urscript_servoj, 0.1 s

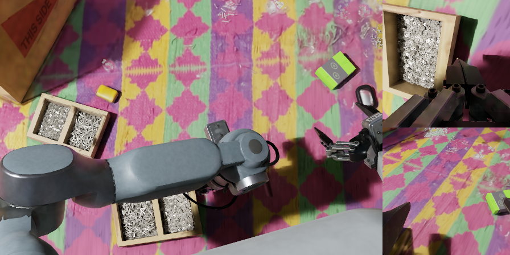R joints -122 50 43 115 32 -1 -7, 302 -333 231, 80 21 -57, 26 -97 1, 101. L joints 16 -87 77 -76 -140 -4 -80, 249 -39 56, -2 24 -97, 7 -97 -24, 1. Camera 107 27 1183, 25 -7 -96, -27 -96 0
servoj([-2.1251, 0.8725, 0.7577, 2.0068, 0.5619, -0.0213, -0.1144]) # right
rq_move(0) # right
servoj([0.2709, -1.5204, 1.3381, -1.3293, -2.4396, -0.0614, -1.3985]) # left
rq_move(252) # left

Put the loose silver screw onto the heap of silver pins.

servoj([0.2665, -1.5202, 1.3388, -1.3343, -2.4382, -0.0616, -1.4000]) # left
rq_move(255) # left
